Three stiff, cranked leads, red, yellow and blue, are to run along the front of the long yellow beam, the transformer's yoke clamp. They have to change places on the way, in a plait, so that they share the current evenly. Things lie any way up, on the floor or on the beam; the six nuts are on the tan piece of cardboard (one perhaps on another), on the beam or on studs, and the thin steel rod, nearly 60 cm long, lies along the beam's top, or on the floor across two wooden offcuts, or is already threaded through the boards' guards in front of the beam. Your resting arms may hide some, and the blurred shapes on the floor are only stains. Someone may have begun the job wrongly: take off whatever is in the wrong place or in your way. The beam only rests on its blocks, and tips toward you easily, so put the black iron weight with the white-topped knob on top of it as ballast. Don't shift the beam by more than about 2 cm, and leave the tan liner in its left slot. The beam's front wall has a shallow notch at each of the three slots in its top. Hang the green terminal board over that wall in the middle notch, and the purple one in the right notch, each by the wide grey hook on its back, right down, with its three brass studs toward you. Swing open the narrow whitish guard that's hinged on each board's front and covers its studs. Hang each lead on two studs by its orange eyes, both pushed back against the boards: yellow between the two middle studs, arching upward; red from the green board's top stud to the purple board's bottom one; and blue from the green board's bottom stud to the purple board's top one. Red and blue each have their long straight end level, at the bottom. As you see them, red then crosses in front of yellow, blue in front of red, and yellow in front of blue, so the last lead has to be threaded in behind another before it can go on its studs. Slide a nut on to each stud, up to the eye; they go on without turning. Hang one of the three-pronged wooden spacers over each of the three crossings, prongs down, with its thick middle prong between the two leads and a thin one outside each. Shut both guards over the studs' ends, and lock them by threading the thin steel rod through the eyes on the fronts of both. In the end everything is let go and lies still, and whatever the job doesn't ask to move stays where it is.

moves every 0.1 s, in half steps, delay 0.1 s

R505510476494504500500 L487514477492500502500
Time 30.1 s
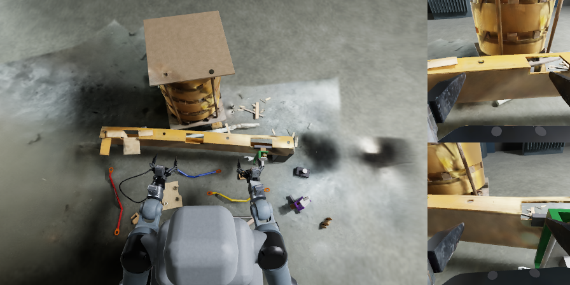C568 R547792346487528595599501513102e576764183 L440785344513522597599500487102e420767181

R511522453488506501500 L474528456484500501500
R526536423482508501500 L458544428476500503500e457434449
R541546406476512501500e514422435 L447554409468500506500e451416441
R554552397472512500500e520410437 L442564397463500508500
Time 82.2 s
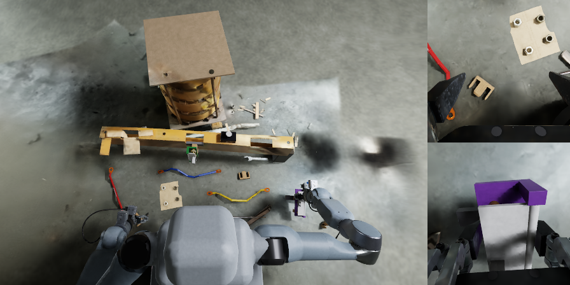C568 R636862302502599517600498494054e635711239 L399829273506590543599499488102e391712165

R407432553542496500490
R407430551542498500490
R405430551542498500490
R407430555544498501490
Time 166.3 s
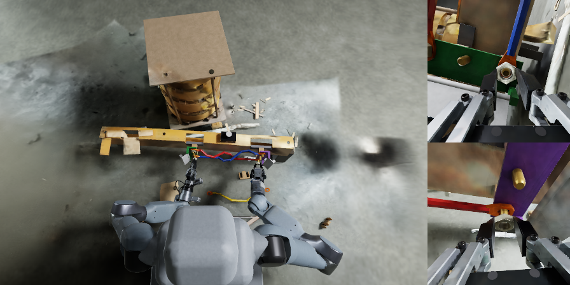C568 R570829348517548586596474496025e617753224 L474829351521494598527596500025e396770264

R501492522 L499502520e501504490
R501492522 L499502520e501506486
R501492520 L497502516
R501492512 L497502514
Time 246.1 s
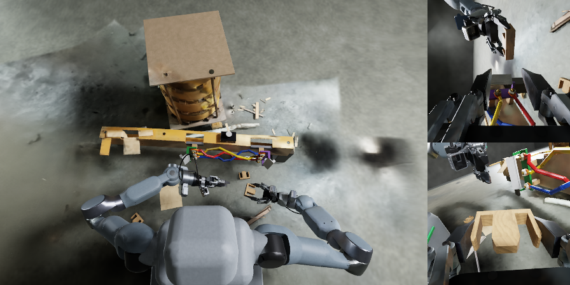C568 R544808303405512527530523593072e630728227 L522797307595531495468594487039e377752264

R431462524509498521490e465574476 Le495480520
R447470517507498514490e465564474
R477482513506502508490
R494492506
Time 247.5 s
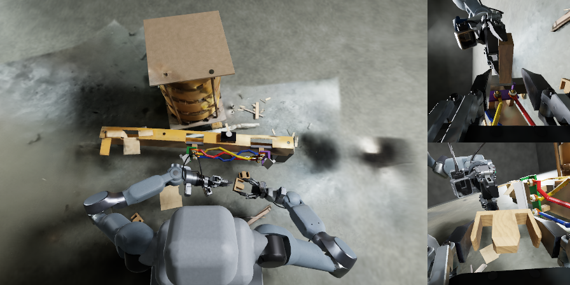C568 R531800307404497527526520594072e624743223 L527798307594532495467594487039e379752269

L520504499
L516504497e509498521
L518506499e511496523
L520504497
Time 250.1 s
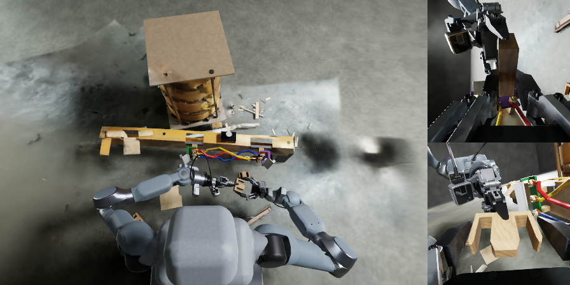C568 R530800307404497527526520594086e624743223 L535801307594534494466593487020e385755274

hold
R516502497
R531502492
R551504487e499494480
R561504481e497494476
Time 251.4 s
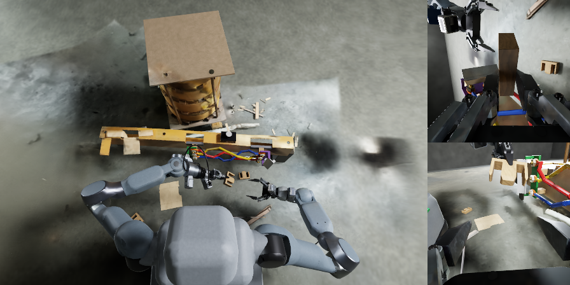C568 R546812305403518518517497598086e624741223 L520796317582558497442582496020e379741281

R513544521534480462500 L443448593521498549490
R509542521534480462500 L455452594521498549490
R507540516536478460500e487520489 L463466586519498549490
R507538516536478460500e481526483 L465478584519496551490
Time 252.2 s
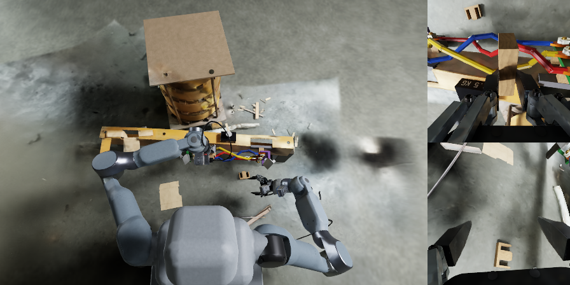C568 R553834312426566512470452582086e620748221 L501787350521596520402520505020e398719309

R495536512534478464500e495504490 L486520527508496531490e562434540
R495536512534478464500e504492494 L487514525507496524490
R496540504532474462500 L489510513503498514490
R494542506532474464500 L498502504e512454509
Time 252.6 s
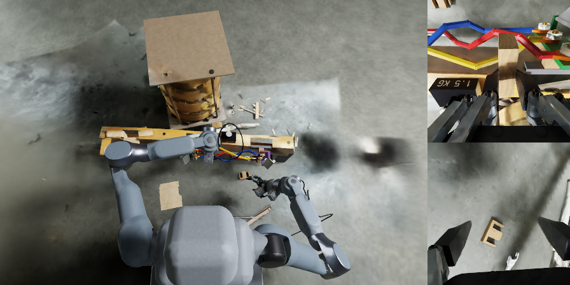C568 R556843316445581520443446562086e619749219 L499790355501597525400500503020e409710316

R489542509534476466500e504494500 L496500504e506440506
R492544508534476466500e512486507 L496496508
R494548500530474464500 L496500504
R492550504532476464500 Le508456502
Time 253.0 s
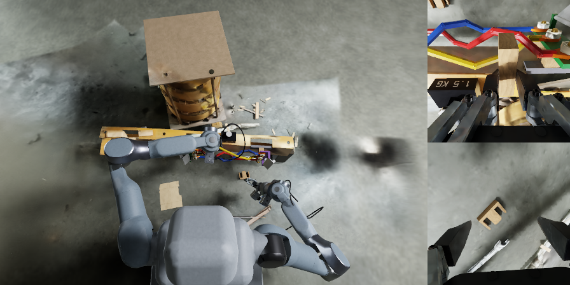C568 R558853320465587535419453536086e618750218 L498790355500597525400499504020e411703317

R489550509534474466500 Le510444503
R489552509532474466500 L494496506
R495558510532476466500
R493562510532476466500 Le508458500
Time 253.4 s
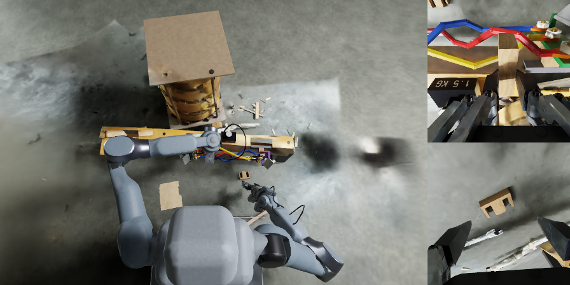C568 R558862324481583553404473509086e615754217 L498790356500597526400499504020e412698317

R500560508528478470500 Le510450501
R500556508524480473500 L498498504
R504544506517484479500
R500536502513488487500
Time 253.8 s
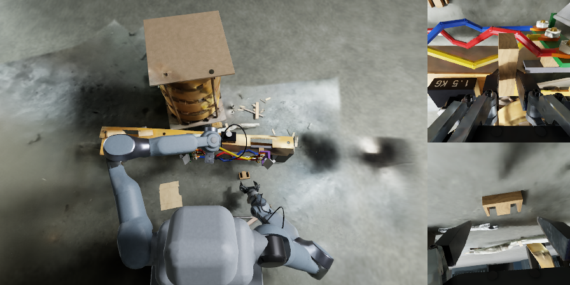C568 R559872328489573567401494490086e610760218 L498790356500597526400499503020e413694317

R502518502506494492500 Le506472498
R500510498 Le506474498
L496498502
hold
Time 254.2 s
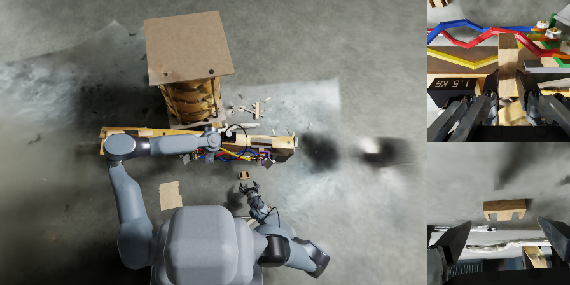C568 R559875328490571570401499486086e608763219 L498790356500597526400499503020e414691317

hold
hold
hold
hold
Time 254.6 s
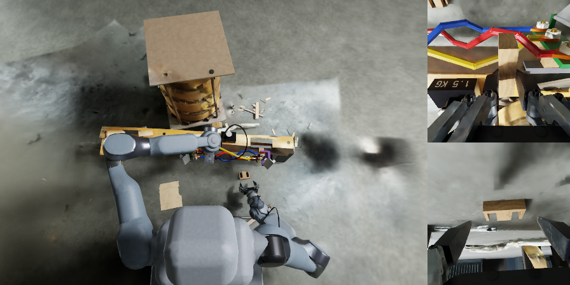C568 R559875328490571570401499486086e608763220 L498791355500597526400499503020e414691317

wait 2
R495520520 L502510500498500498490
R490540539502502500500 L502520500
R494538540 L496530500
R500530528 L496534498
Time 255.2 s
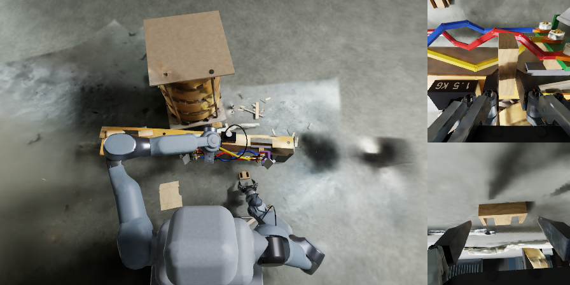C568 R557880333490571570401499487086e604767222 L499793355501597525400500504020e414692317

R503524524 L498534498
R497522524 L500532498
R499512516500500502472 L500534498
R502504506500500500472 L500534500
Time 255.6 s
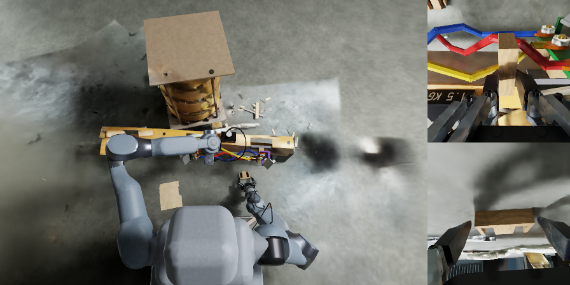C568 R557885337490571570401499487082e600771226 L498799355501597525400500503020e415695318

R502500500500500500481 L500536498
R502500500500500500488 L500536498
R500500500500500500488 L500524498
R500500500500500500488 L500510498
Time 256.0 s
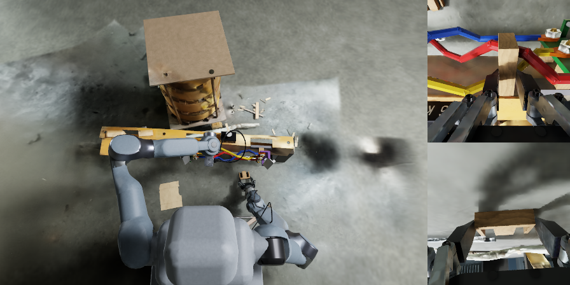C568 R557885338490571570401499487072e600771226 L498805355501597525400500503020e416698318

R500488500
R500478500
R502474500
R502486498
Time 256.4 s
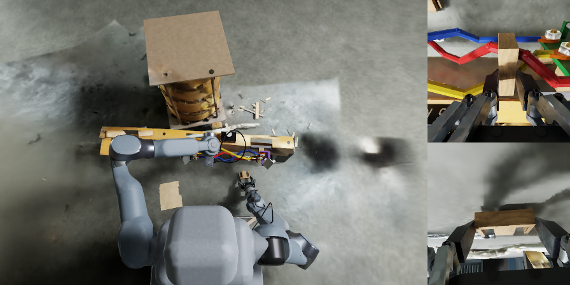C568 R557882338490571570401500487072e601770226 L498805355501597525400500503020e416698318

R502490498
R502488498
R502484498
R502484498 Le494510498
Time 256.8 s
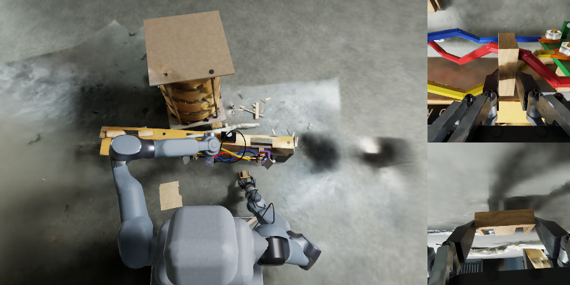C568 R557880338490571570401499487072e603769225 L498806355501597525400500503020e416699318

R502484498 Le494510498
R502490498
R502496498
hold
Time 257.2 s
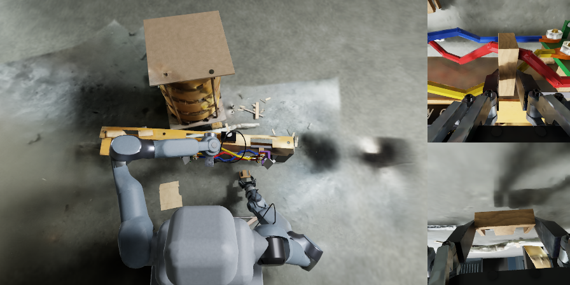C568 R557877338490570570401499487072e604768225 L498806355501597525400500503020e416700318

hold
hold
hold
hold
L500500502498500500514
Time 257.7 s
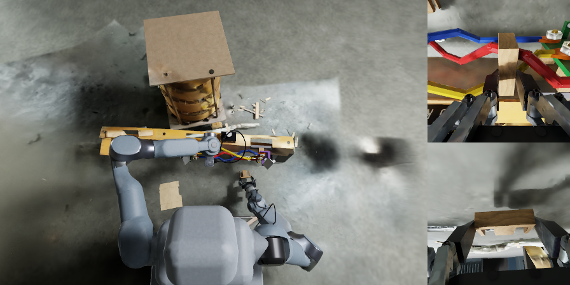C568 R557878338490571570401499487072e604768224 L498806355501597525400500503020e415700318

L500500502498500500512
L500500502500500498509
hold
hold
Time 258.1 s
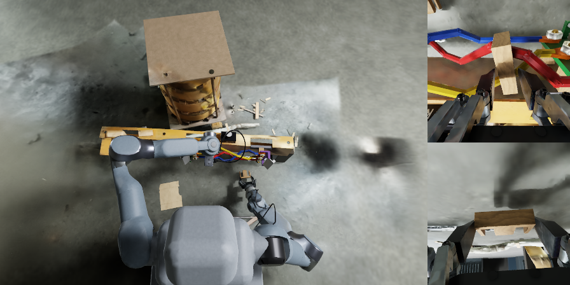C568 R557878338490571570401499487072e604768224 L498806355502597524400501504030e415700318

hold
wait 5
L498488498
L498476494
L500458492
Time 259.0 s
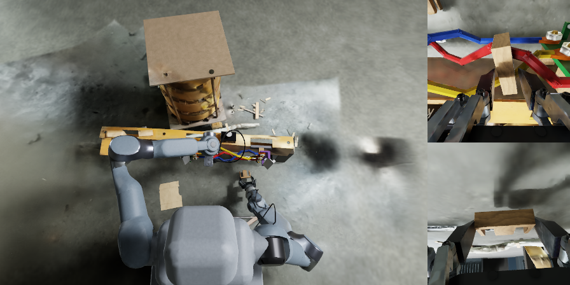C568 R557878338490571570401499487072e604768224 L498805355502597524400501503030e414699318

L501448490
L500458494
L500474496
L498488498
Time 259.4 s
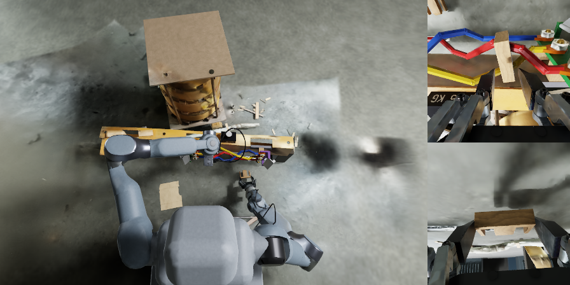C568 R557878338490571570401499487072e604768224 L498797353502597524400501504030e413695317

L498494500
R489486479494506508490 L479486487500488504500
R478472457485512517490 L460476472500476506500e490464493
R467442440479520525490 L431486454500464504540e463464482
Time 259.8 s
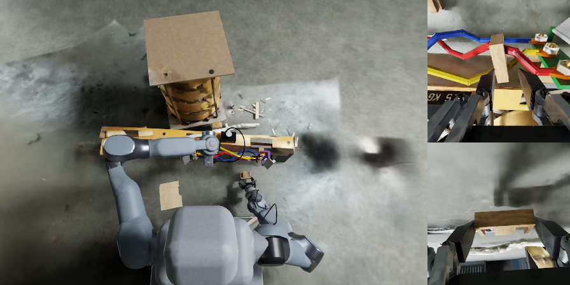C568 R556876335490573568401495491072e605766222 L495795351499597523400500497030e411694316

R467416438476528531490 L401502444500456502540
R469392452476534533490 L385526435498454500540
R478382467476538531490 L386538433498454496529
R485374485478540531490 L388550432496454494518
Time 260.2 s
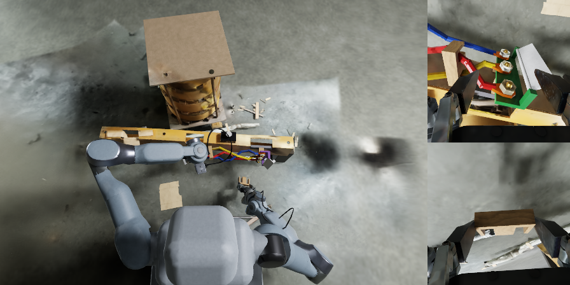C568 R551861322488583555405475517072e608760214 L476796341492597522407500465077e398692310

R490374495478542529490 L390556432496454492508e412520435
R496374508478544527490 L394560434496454492500e412524425
R495374516480544527490 L390562432494454492500
R502376530481542525490e486530539 L394566434497452490500
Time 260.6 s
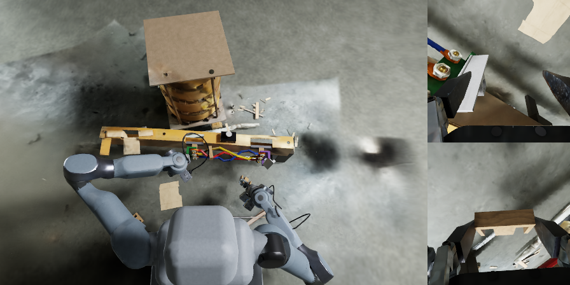C568 R550838318486590541423464552072e606761210 L453808329491598518425505435089e379697295

R504378536480542527490e504524570 L396568434497450490500
R509382547481542525490 L398570430496452492500
R511388549479542525490 L398570432496452492500
R505394560478540529490e585430621 L400572428495450490500e451530377
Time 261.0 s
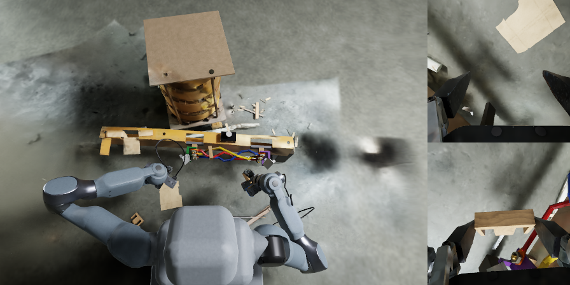C568 R550818320480593530447464577072e605766220 L433819319493599515449510414089e365704276

R517402561474538527490e596400614 L400574430497448490500e463522382
R518418569472536528490 L400574430496448492500
R512428573472534532490 L400574428494450492500
R506448578472530538490e516464571 L402576428496448492500
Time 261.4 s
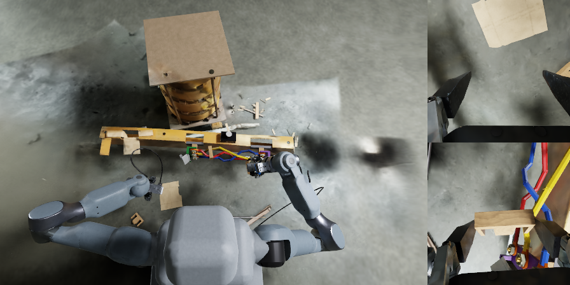C568 R549796331462591517483476595072e620751244 L412836304497599511489511401089e357707251

R503464584474526541490e502478566 L402578424496448494500
R499490580476518539490 L407580415494448496500
R492506576480512537490 L409580413492448496500
R489516555486508531490 L415580405492448496500
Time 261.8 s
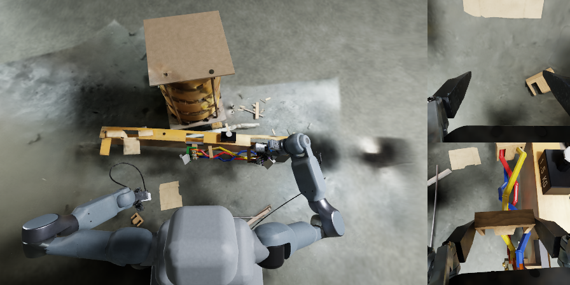C568 R548789344442581509501490600072e620748256 L396849292500600509523509403089e355706242

R494520542491504524490 L417578403492446498500
R495512522495502512490e507482516 L435570402490452499500
R499506510e520468507 L453560411490460501500
R506502502 L476542433492472500500
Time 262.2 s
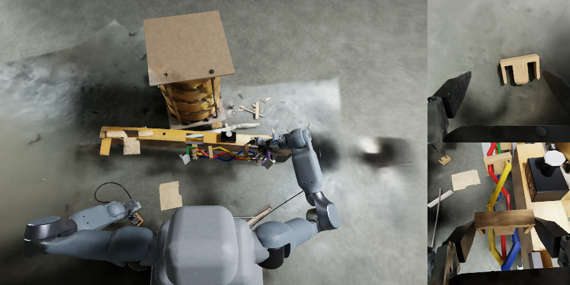C568 R545792352428570505506499600072e617750262 L380866271501600504562503421089e355708242

L485530447492480500500
Re512480503 L493516474496490500500
Re512480503 L499506490e500506492
R504502500 Le499504490
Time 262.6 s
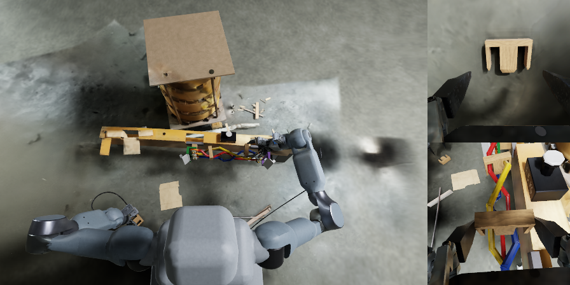C568 R545792352429570505506498600072e619746262 L377871263501600500571500429089e356710243

hold
hold
hold
hold
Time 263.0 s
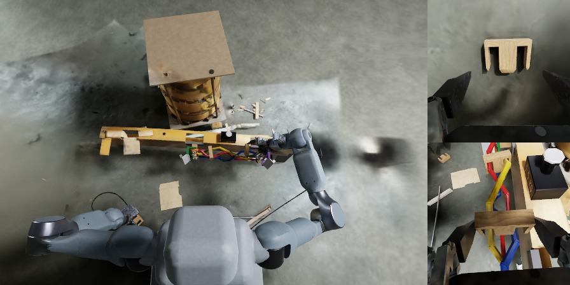C568 R545792352429570505505498600072e620745262 L377871262501600500571500429089e355710242

hold
hold
hold
hold
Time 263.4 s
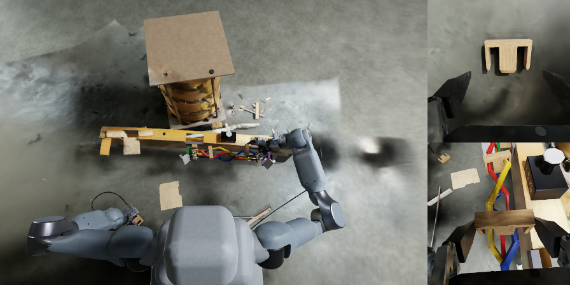C568 R545792352429570505505498600072e620745262 L377871263501600500571500429089e356711243

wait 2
R500504500 L502522496500498502500
R500510500 L502546492
R500520498 L504550492
R500530498e512476503 L494542494
R498536496e514472505 L494540498
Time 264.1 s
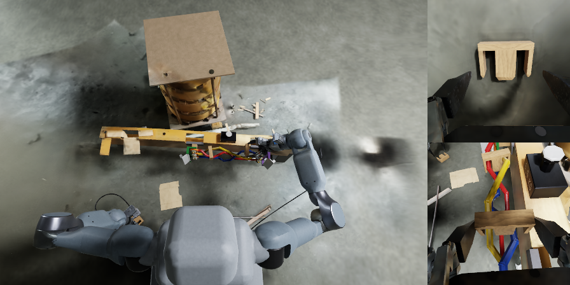C568 R545794353428570506506498600072e620745262 L378879262500600500571500430089e357717247

R504536496 L498540500
R500534498 L498524500498500500468
R500534500 L498508500498500500468
R504542502e502492506 L498502502500500500478
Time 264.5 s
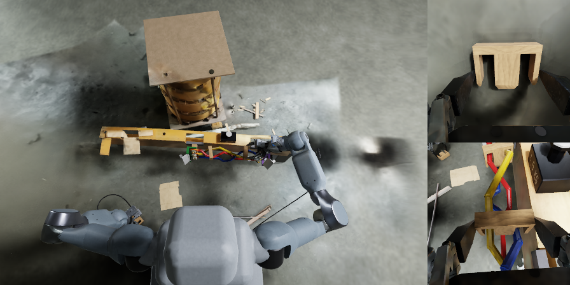C568 R545799352428570505505498600072e622742262 L378884261500600499571499430076e358721250

R504542502e504488508 L502502502500500500487
R504522500 L502502502500500500487
R502506500 L502502502500500500487
L502490502
